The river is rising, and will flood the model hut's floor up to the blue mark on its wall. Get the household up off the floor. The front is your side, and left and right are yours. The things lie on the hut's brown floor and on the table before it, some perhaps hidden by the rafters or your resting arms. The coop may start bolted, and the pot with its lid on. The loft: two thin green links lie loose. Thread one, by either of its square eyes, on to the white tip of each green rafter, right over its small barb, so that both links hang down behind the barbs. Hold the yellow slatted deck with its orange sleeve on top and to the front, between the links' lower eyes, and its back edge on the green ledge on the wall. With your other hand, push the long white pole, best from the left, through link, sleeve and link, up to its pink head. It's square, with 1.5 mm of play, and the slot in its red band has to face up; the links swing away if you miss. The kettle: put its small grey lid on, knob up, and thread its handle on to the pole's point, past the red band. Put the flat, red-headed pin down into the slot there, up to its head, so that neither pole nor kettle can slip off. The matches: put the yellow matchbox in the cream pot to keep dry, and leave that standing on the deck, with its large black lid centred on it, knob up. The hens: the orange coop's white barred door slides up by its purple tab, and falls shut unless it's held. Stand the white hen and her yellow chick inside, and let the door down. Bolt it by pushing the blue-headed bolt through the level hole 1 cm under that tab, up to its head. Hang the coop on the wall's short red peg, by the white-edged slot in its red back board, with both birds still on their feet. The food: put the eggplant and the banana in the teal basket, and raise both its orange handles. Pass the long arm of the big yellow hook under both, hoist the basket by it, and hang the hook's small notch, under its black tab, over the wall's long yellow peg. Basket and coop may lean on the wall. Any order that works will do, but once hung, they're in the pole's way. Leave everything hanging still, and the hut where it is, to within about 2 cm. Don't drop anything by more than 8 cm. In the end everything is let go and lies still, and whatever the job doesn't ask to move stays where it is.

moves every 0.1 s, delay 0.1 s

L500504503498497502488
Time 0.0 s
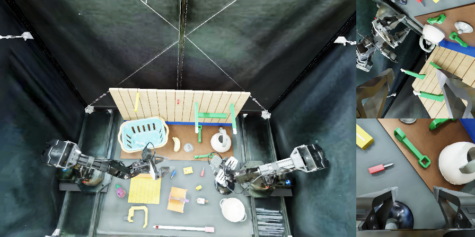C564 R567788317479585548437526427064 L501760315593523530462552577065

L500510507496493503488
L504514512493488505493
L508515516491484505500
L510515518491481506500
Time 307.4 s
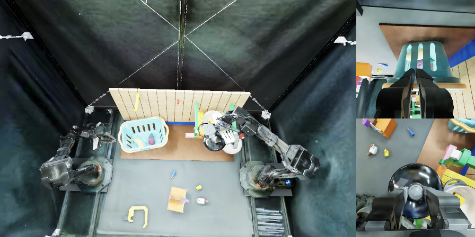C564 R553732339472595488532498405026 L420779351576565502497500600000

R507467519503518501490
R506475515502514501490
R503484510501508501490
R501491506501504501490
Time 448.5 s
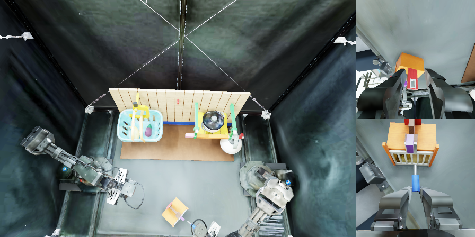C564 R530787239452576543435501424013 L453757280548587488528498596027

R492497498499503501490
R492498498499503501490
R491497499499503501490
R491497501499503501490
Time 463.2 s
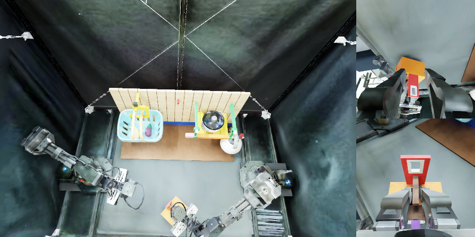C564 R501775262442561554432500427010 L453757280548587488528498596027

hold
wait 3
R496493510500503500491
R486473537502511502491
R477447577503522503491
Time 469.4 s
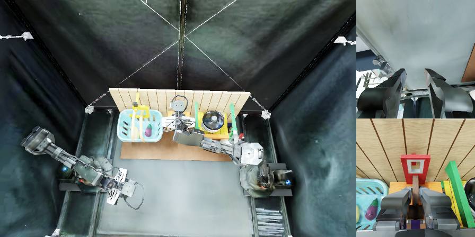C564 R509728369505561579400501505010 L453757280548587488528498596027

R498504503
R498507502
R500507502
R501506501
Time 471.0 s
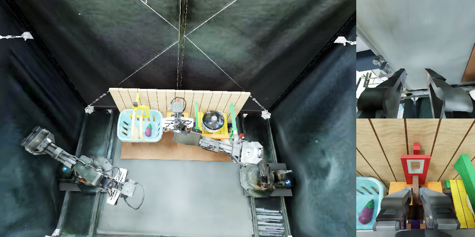C564 R508738372505561579400502504010 L453757280548587488528498596027

R502494502
R502492503
R503493504
R503492505
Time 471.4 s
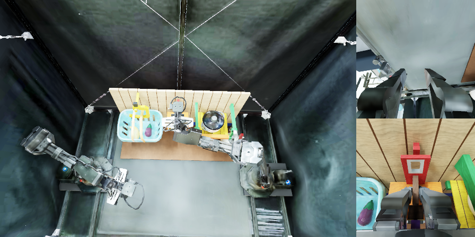C564 R508739374505561579400502504010 L453757280548587488528498596027

R502493504
R501492501
R500492499
R500492499
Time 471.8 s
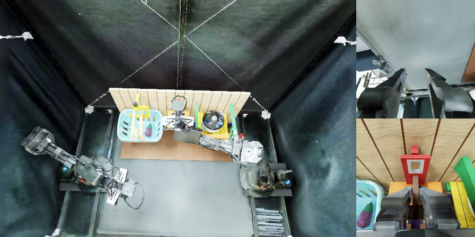C564 R509739375505561579400501505010 L453757280548587488528498596027

R500492498
R500492498
R500493499
R500493499
R500494499
R500494499
R500495499
R501496499
R500498500
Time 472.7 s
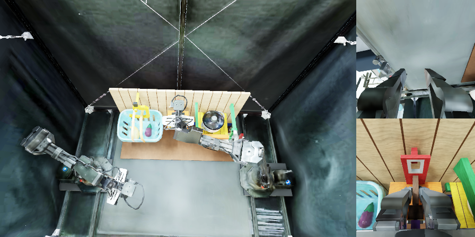C564 R509737375504561579400500505010 L453757280548587488528498596027

hold
hold
hold
R498500500
R498501501501499499491
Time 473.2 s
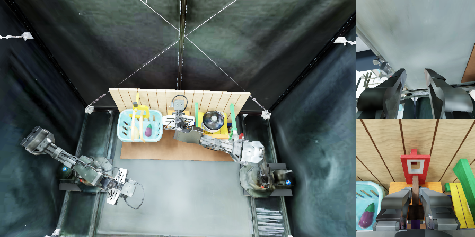C564 R509737375504561579400500505010 L453757280548587488528498596027

R498502501
R498503500
R499503500
R499502501
R499503500
R499502500
R499503500
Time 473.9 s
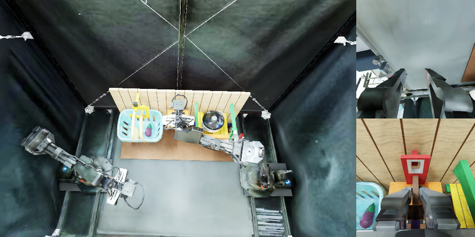C564 R508736375503561580400500504010 L453757280548587488528498596027

R500503501
R499503500
R500503500
R499503500
R499502500
R499502500
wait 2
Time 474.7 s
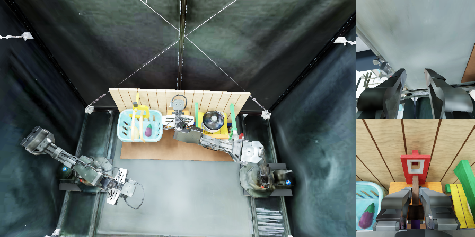C564 R508737375504560580400501504010 L453757280548587488528498596027

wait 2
R500500501
R500501503
R500501504
R500500505
R500499505
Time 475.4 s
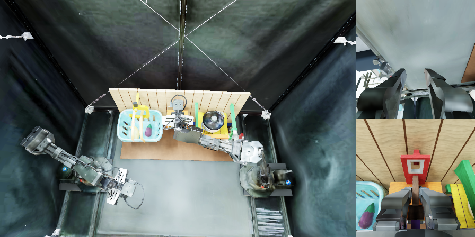C564 R508737375504560580400501504010 L453757280548587488528498596027

R501500506
R502499509
R502500508
R503500507
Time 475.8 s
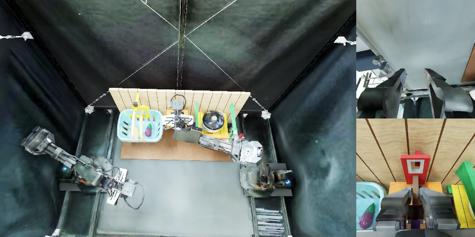C564 R507737376503560580400501503010 L453757280548587488528498596027

R503500506
R503500506
R503500506
R503500506
R503500506
R503500505
R503500505
R503500505
R503500505
R502499504
R502500504
R502500504
R503500504
R503500504
R503500504
R503500504
R503500501
R502500498
R502500496
R502500493
R502501492
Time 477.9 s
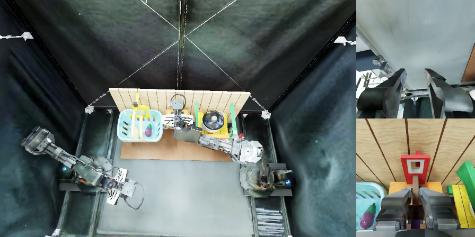C564 R507737376503561579400500503010 L453757280548587488528498596027

R502501490
R501500488
R501499487
R500498485
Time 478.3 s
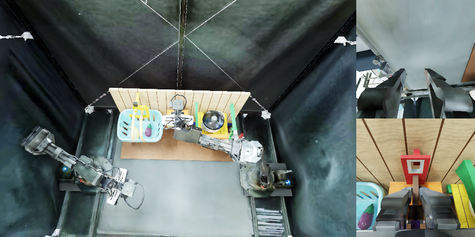C564 R508738376504561579400501505010 L453757280548587488528498596027

R499497484
R498495484
R497495486
R497494487500498502491
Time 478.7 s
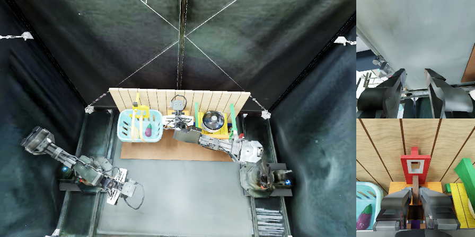C564 R509739376505561579400502506010 L453757280548587488528498596027

R497494489500498502491
R497495491
R498495492
R498495494
R498494493
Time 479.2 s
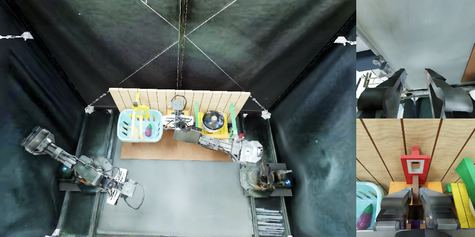C564 R508739376505561579400501505010 L453757280548587488528498596027

R499494493
R499494493
R499494493
R499493493
R499494493
R499495493
R499495493
R499498494
R498500495
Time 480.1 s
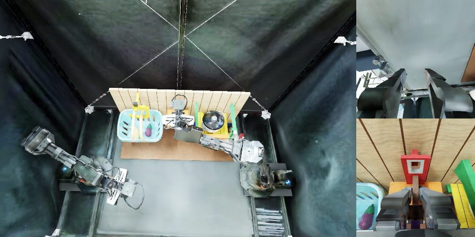C564 R508737376504561579400500505010 L453757280548587488528498596027

R498501495
R498501496
R498501496
R498500497
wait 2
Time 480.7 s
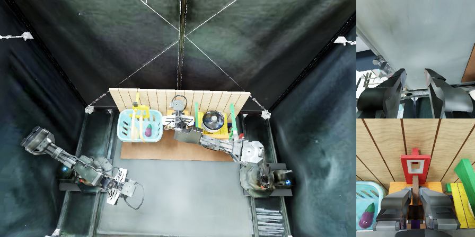C564 R508738375503561579400500504010 L453757280548587488528498596027

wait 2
R500501501
R500501502
R500500504
R501500505
R501500507
R500501507
R501500508
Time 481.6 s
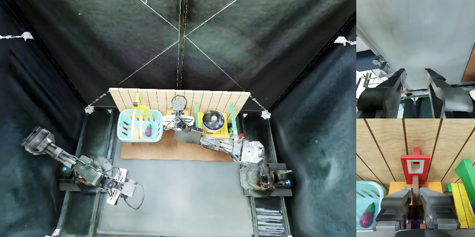C564 R508737375503561580400500503010 L453757280548587488528498596027

R501500510
R501500509
R501501508
R501502507
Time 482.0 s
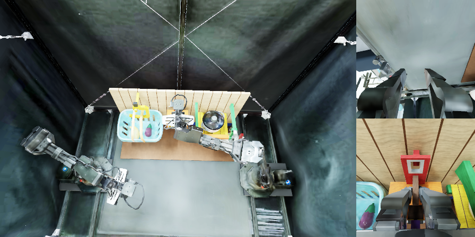C564 R508737376503561579400500503010 L453757280548587488528498596027

R500502506
R500501506
R500502503
R500504502
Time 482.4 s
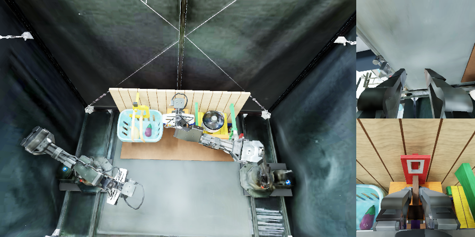C564 R508737377503561580400499504010 L453757280548587488528498596027

R499503500
R499502499
hold
hold
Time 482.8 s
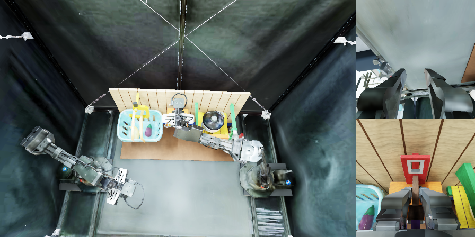C564 R508737377503561579400500504010 L453757280548587488528498596027

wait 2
R500500502
R500500505
R500500506
R501500506
R501500505
R501500507
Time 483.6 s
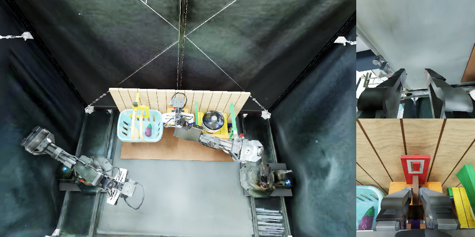C564 R508737378503561579400500504010 L453757280548587488528498596027

R501500507
R501500507
R501502506
R501503505
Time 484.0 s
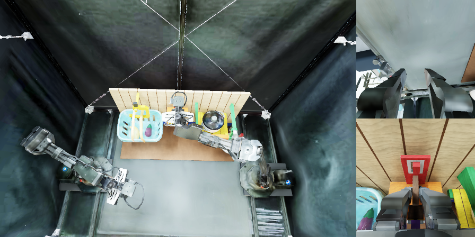C564 R508738380503561579400500504010 L453757280548587488528498596027

R500503503
R501505502
R501506502
R502508502
